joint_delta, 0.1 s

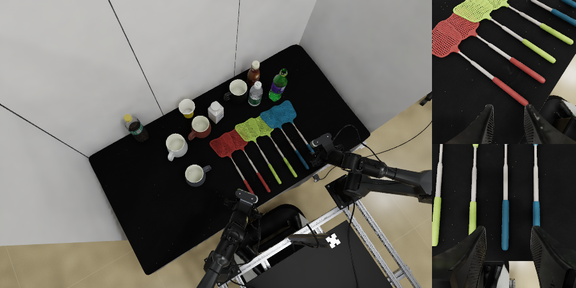R joints 41 49 -31 -22 55 48, 178 -245 174, 47 2 -88, 1 -100 -1, 39. L joints -60 53 -34 11 36 -13, 154 104 205, 39 -50 -78, -78 -62 1, 27. Camera 85 254 1362, 26 -13 -96, -49 -87 -1

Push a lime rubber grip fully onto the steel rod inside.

R484497493507500478501 L505483524494472526501
